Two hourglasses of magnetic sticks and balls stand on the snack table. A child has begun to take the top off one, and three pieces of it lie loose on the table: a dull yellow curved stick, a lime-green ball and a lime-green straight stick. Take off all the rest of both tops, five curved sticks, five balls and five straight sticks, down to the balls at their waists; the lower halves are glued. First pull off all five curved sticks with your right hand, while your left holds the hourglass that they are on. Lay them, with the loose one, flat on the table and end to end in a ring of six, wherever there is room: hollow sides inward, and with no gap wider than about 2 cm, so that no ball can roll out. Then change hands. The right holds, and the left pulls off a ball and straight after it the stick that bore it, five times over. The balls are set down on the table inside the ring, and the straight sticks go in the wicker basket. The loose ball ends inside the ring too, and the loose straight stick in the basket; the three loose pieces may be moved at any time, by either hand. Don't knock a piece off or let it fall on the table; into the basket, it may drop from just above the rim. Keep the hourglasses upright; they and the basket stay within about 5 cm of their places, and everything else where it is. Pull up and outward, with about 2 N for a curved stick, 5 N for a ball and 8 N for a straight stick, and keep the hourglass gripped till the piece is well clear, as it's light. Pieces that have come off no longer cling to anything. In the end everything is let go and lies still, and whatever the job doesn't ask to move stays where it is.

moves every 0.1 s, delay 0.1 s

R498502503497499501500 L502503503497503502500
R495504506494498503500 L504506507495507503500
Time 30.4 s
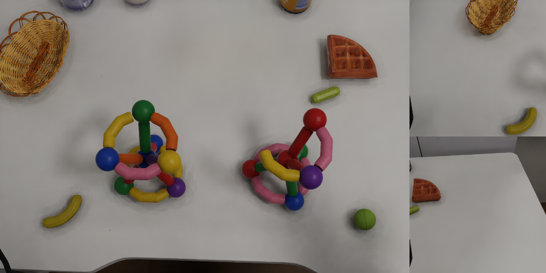C570 R587629273515547587599497484100 L418646276490561579599502511100

R492506510489497504500 L507511511491512505500
R489507514485496505500 L509514515488516506500
R485508516483496506460 L511515517487518508460
R483510517482496506460 L511515518488519508460
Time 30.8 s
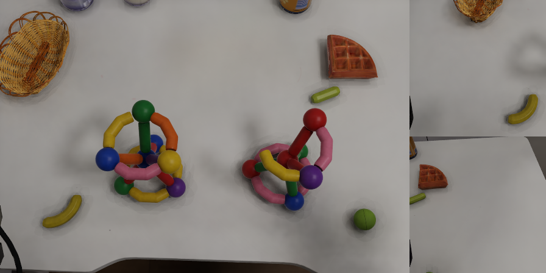C570 R585631276510557581599500488093 L420650279495568573600508498093

R481511517481497506464 L510515517488519509460
R479512517481497506483 L511515517488519508478
R477512517481497505494 L509516516488518509491
R476513517481498505500 L508516516488518509500
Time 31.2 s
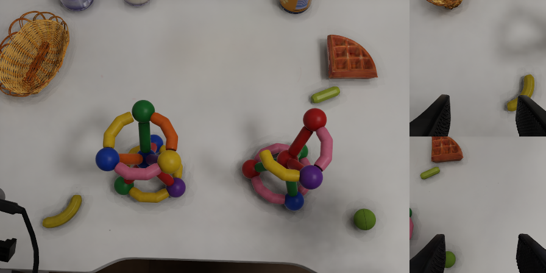C570 R579635282502573568600505492050 L424655283503578563596516476046

R474513517482499504500 L508517515488519509500
R473513516482500503500 L510517515488520507500
R475513516484502501500 L511517515489520506500
R475512516485501500500 L510516515489519507500
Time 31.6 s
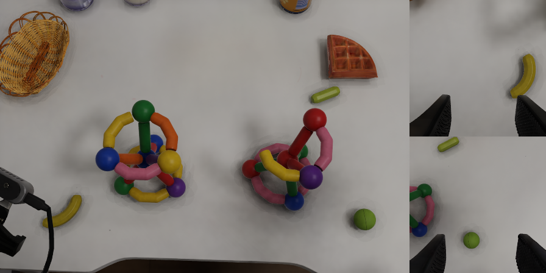C570 R570639287495586551599510493050 L426662286505587549586521453045

R471512515485501500500 L509516515490519507500
R470512514486501500500 L509518514490519507500
R469513513486501500500 L507520512490520507500
R469513512487501500500 L507522510489521507500
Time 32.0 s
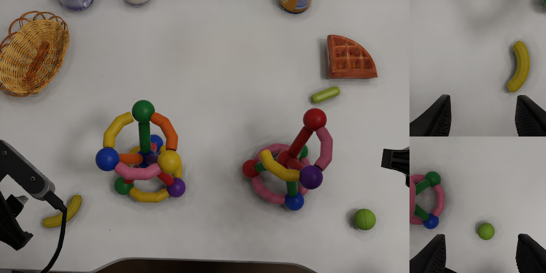C570 R561643292495593536599509490050 L428668289507593536573520435045

R469513512487501501500 L507523507490521507500
R469513512488501501500 L508524505490521506500
R469514512488501500500 L508525501490521506500
R470514512489501500500 L507525498490520506500
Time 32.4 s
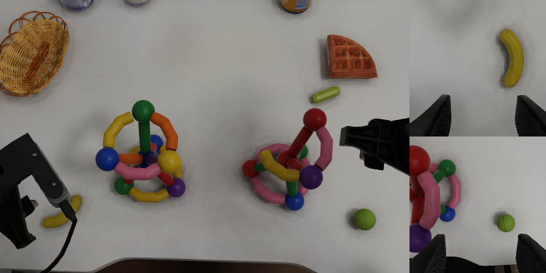C570 R552648296495597522599507488050 L430676290506597522555515418045

R479511508492501500500 L504518498493515504500
R483510507494501500500 L503517496494513504500
R484511507495500500500 L503518493493513504500
R484511507495500500500 L503518492493513504500
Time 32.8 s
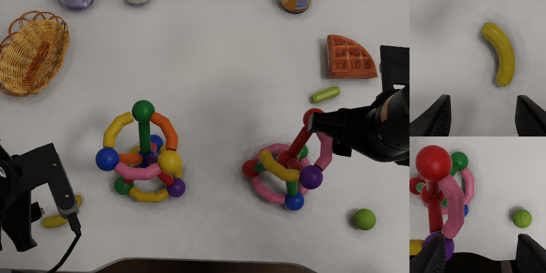C570 R545652299496599513599506487050 L431682289504599512539509409045

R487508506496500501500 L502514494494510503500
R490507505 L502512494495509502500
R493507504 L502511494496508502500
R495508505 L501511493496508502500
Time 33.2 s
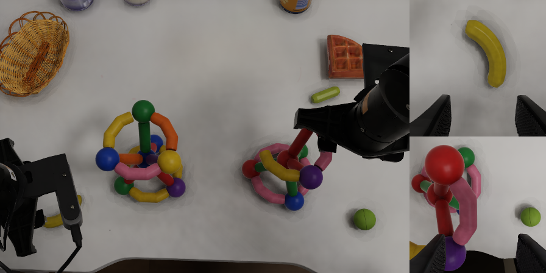C570 R542654301496600508599506486050 L432686287502600507530506405045

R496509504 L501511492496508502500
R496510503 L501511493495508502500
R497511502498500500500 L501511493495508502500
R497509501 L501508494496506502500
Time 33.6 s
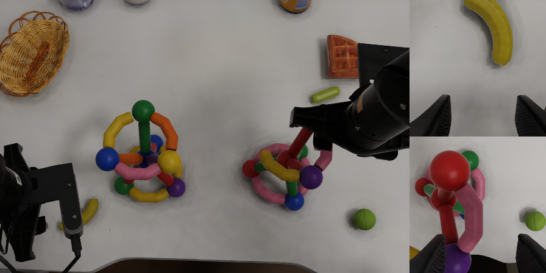C570 R541656302495599509599506486050 L432688285501600503522503403045

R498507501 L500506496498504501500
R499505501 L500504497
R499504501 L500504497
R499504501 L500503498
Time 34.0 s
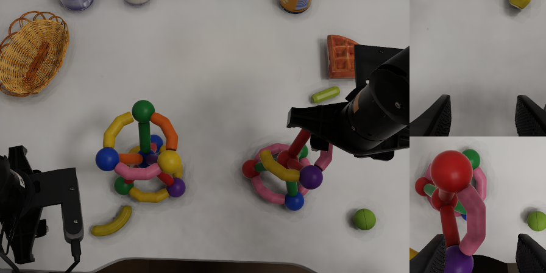C570 R540657302495600508599506486050 L432689284500600502519502402045

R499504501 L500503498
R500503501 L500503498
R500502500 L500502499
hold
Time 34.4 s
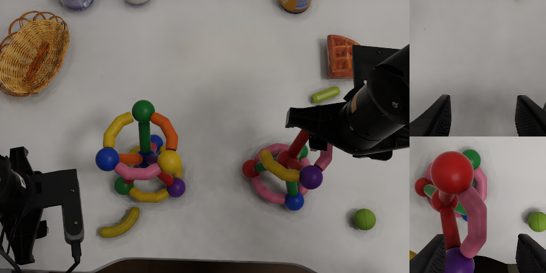C570 R540658302495600507599506486050 L432690284500600501518501402045

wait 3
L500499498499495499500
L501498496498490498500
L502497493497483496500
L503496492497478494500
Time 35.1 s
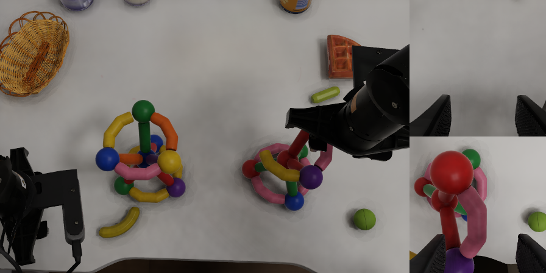C570 R540658302495600507599506486050 L433690284501600500521500402045

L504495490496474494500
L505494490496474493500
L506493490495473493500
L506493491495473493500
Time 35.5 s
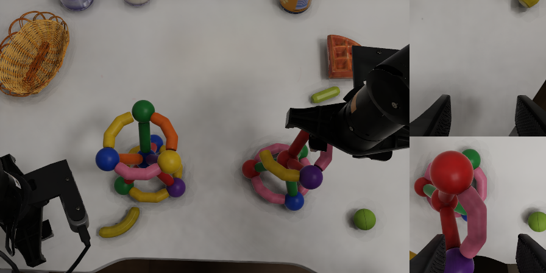C570 R540658302495600507599506486050 L434689281506600498544495410045

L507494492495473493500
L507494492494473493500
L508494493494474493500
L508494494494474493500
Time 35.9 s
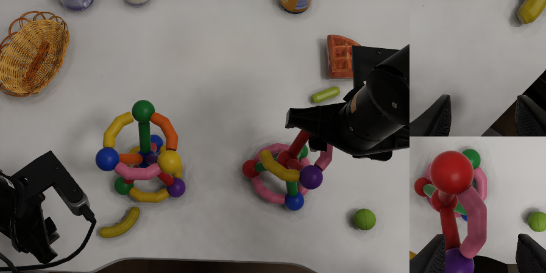C570 R540658302495600507599506486050 L435688279513599495566487426045

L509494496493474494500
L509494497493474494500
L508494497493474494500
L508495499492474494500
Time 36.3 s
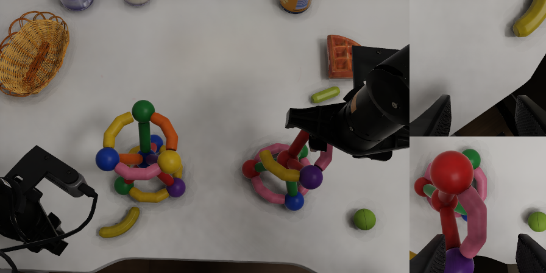C570 R540658302495600507599506486050 L438687278520598493582479446045

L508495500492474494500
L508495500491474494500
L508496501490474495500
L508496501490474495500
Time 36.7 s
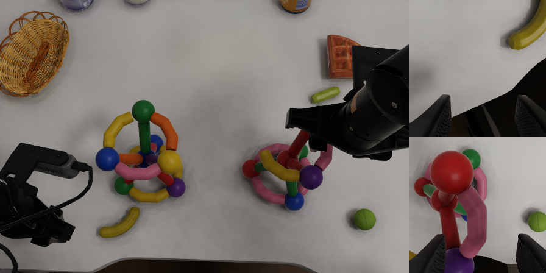C570 R540658302495600507599506486050 L439686278526596491592472471045

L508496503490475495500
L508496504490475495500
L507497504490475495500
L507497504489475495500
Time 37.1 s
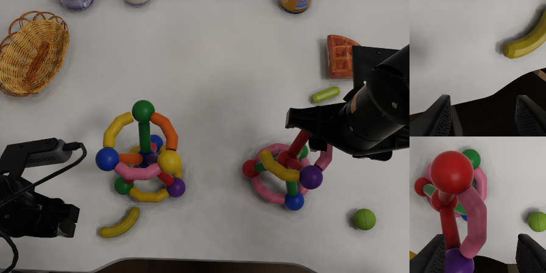C570 R540658302495600507599506486050 L441686278532594489595468499045

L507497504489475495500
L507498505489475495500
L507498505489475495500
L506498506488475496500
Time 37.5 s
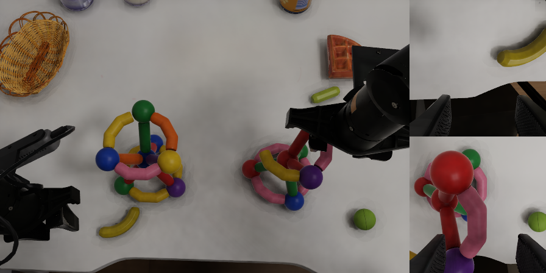C570 R540658302495600507599506486050 L443687279538592487590466526045

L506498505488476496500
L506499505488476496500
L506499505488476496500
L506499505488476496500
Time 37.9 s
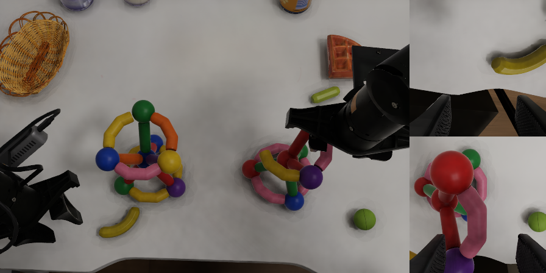C570 R540658302495600507599506486050 L444688279543589486580470552045

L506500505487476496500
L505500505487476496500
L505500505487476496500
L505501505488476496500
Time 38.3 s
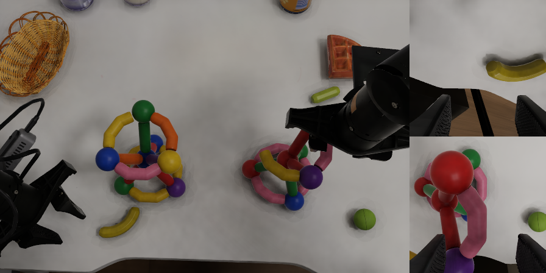C570 R540658302495600507599506486050 L445689280548586485564477573045

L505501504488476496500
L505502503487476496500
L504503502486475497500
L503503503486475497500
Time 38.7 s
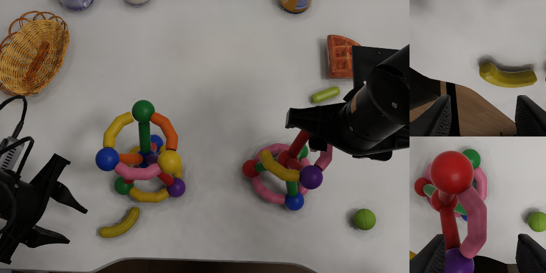C570 R540658302495600507599506486050 L446689281554583486545486588045

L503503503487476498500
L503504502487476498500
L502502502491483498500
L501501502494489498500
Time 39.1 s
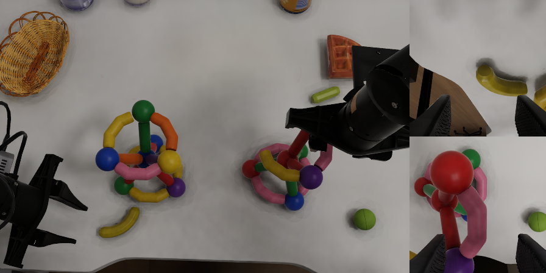C570 R540658302495600507599506486050 L447691281558581487523499597045

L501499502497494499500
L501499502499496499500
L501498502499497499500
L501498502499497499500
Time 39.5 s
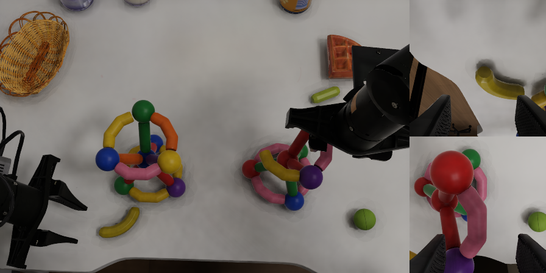C570 R540658302495600507599506486050 L447691281559580488518502598045

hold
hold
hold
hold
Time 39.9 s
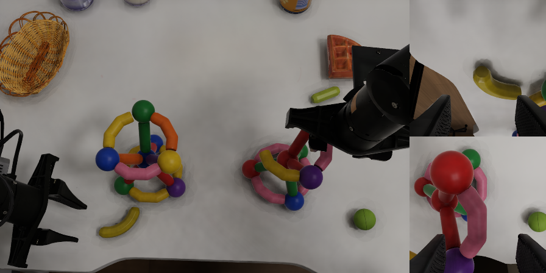C570 R540658302495600507599506486050 L447691282559580489516502599045

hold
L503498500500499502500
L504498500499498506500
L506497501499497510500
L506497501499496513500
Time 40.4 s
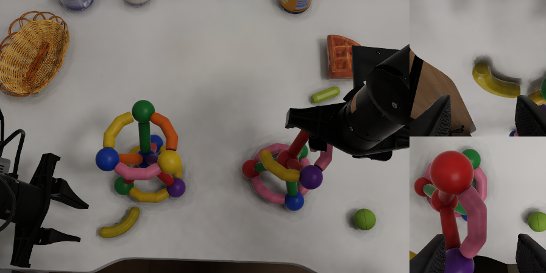C570 R540658302495600507599506486050 L448691282558581489513504599045

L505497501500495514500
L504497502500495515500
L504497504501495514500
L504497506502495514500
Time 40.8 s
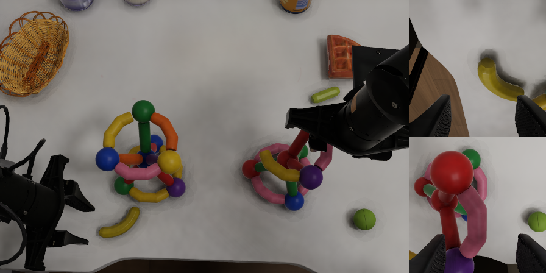C570 R540658302495600507599506486050 L451690280546588488507509599045

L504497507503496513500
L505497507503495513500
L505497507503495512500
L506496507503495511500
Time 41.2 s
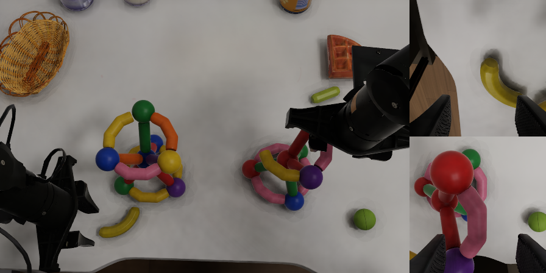C570 R540658302495600507599506486050 L452689280534593489500511599045

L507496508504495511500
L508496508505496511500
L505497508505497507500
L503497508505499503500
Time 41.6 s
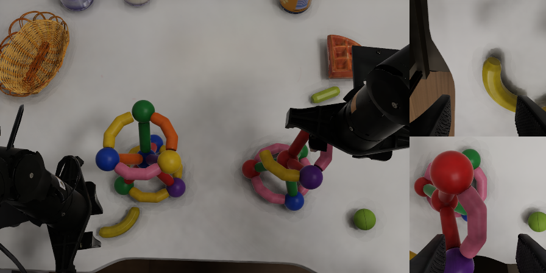C570 R540658302495600507599506486050 L454689279522597490493512599045

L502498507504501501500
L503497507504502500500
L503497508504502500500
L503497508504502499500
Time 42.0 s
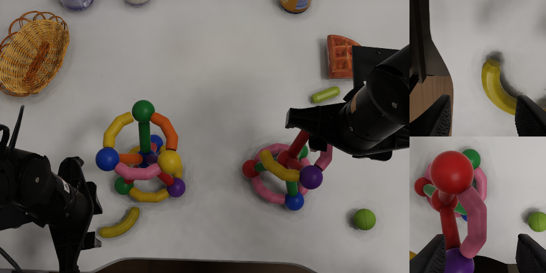C570 R540658302495600507599506486050 L454689279520598491492511599045

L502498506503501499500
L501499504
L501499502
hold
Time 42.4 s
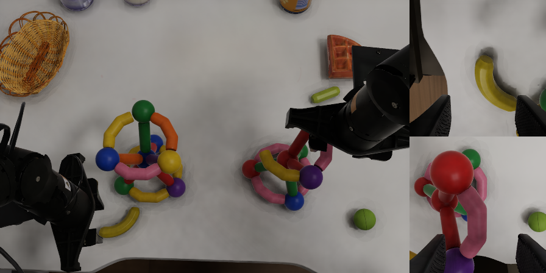C570 R540658302495600507599506486050 L455689281520598493492509599045

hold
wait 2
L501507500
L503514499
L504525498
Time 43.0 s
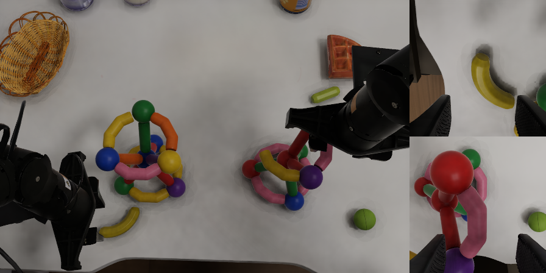C570 R540658302495600507599506486050 L455689282521598495493507600045

L505534494
L504535493
L504531493
L502523494
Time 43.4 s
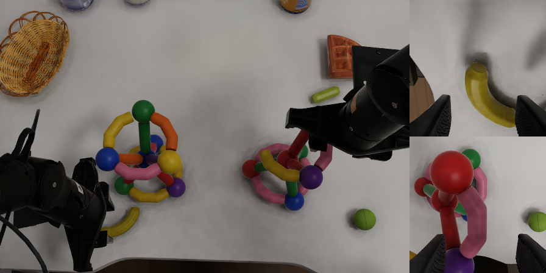C570 R540658302495600507599506486050 L457697282521598495494506600045

L500517494
L498512493
L497509492
L497507493
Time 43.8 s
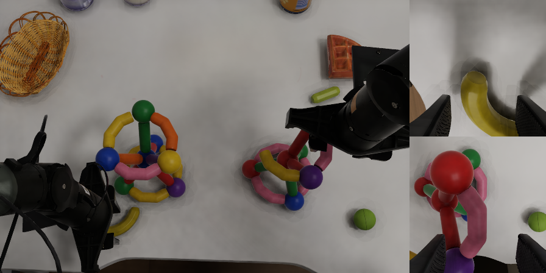C570 R540658302495600507599506486050 L459701282522598496494505600045

L497507493498499502500
L496506492498499502500
L496506493497499502500
L496505492497499501462
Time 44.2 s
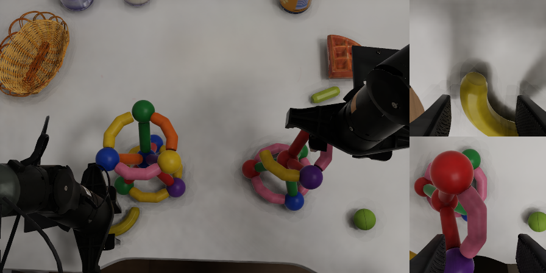C570 R540658302495600507599506486050 L459702282522598497495504600045

L496505493497499501462
L496504494497499501477
L497502496498499501492
L498502497498499501492
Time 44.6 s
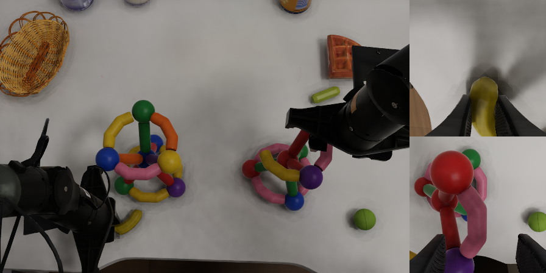C570 R540658302495600507599506486050 L459703281521598496495506600016

L498502497499499501492
L498502498
L498501498
L498495498
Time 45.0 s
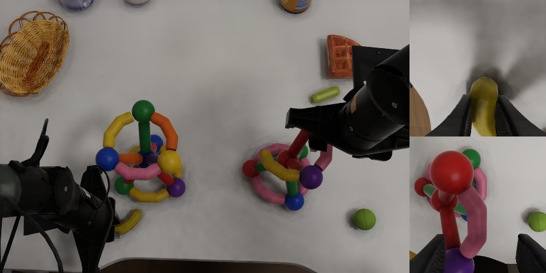C570 R540658302495600507599506486050 L459703281521598496494506600016

L498490497
L498479498
L500467500
L502472502
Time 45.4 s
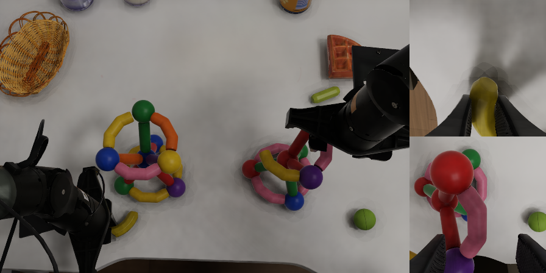C570 R540658302495600507599506486050 L457700280519598494492508599016

L503481505
L504489506502501498490
L505491506503501498490
L506491507503501498490
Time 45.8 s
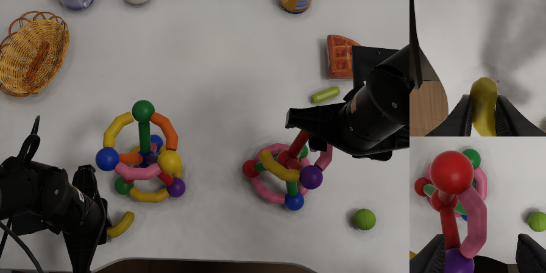C570 R540658302495600507599506486050 L456697279518598492493509599016

L506492507503501498490
L504494505502501498490
L502496503
L501498501
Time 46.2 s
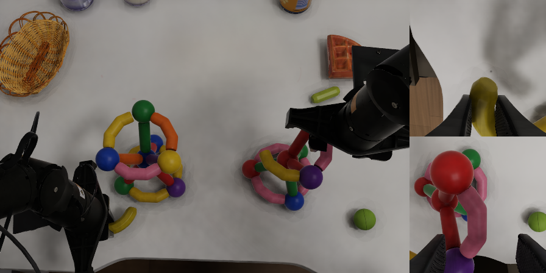C570 R540658302495600507599506486050 L458695280520598494493507599016

hold
hold
hold
L494497505501497498490
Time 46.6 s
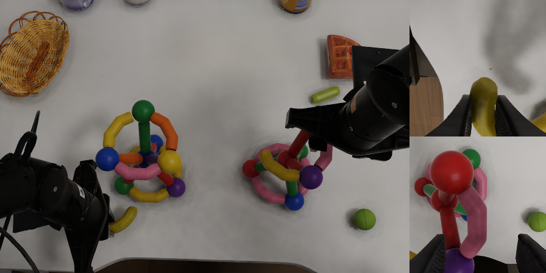C570 R540658302495600507599506486050 L458695281520598494493507600016

L487493509502494496490
L480488515503492494490
L475485517503490492490
L477482521504491492490
